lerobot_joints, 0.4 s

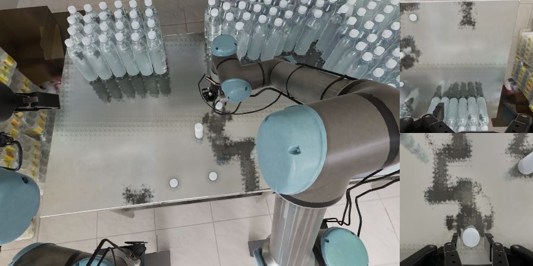R joints 98 -64 102 -129 -90 8, 568 -93 31, 0 0 -100, 0 100 0, 42. L joints 73 -126 112 -102 -82 -15, 373 363 413, 47 0 -88, 1 100 0, 87. Camera 55 27 866, 42 -3 -91, -11 -99 -2
{"right_j1.pos": 97.9, "right_j2.pos": -63.6, "right_j3.pos": 102.4, "right_j4.pos": -128.7, "right_j5.pos": -90.3, "right_j6.pos": 7.9, "right_grip.pos": 48, "left_j1.pos": 72.6, "left_j2.pos": -125.7, "left_j3.pos": 111.5, "left_j4.pos": -102.5, "left_j5.pos": -82.4, "left_j6.pos": -14.9, "left_grip.pos": 99}

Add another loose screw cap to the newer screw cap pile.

{"right_j1.pos": 97.9, "right_j2.pos": -62.3, "right_j3.pos": 103.1, "right_j4.pos": -130.7, "right_j5.pos": -90.3, "right_j6.pos": 7.9, "right_grip.pos": 48, "left_j1.pos": 72.6, "left_j2.pos": -125.7, "left_j3.pos": 111.5, "left_j4.pos": -102.5, "left_j5.pos": -82.4, "left_j6.pos": -14.9, "left_grip.pos": 99}
